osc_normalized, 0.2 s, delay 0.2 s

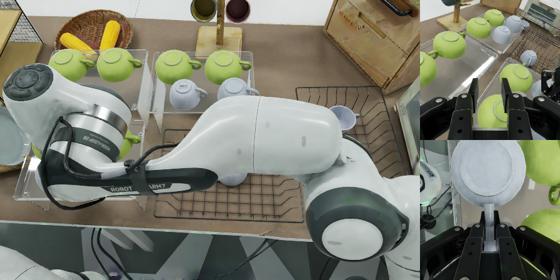R 260 345 171, 0 17 -98, 100 5 1, 12. L 392 518 321, 35 -80 -49, -82 -51 26, 30. Camera -8 4 855, 47 6 -88, 6 -100 -3

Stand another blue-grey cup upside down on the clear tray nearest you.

[-0.001, -0.003, -0.016, 0.000, 0.000, 0.000, 1.00, 0.000, 0.000, 0.000, 0.000, 0.000, 0.000, 0.32]
